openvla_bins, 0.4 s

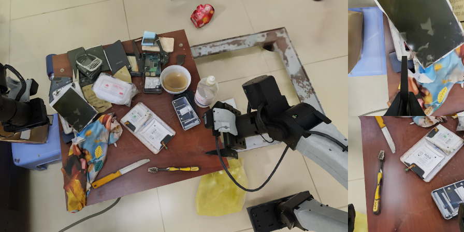R 95 52 611, -74 26 62, -4 -94 34, 98. L -376 13 645, 6 19 98, 96 -27 -1, 6. Camera 768, 1 -32 -95

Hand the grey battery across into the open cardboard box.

128 128 130 127 129 128 254 72 129 132 126 91 128 0
